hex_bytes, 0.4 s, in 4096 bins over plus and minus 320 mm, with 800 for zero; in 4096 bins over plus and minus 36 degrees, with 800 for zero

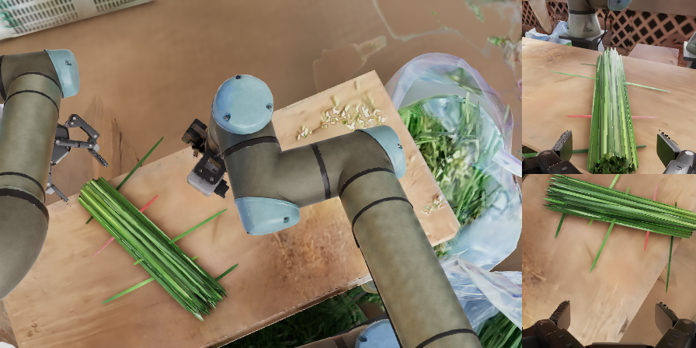R -64 1174 409, -15 99 8, -82 -16 54, 88. L -313 1289 422, 62 54 -57, -68 0 -73, 87. Camera 1353, 0 95 32, 100 0 0

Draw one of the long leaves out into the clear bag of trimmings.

9267AE9368EC7E7A80000800800800800800800012
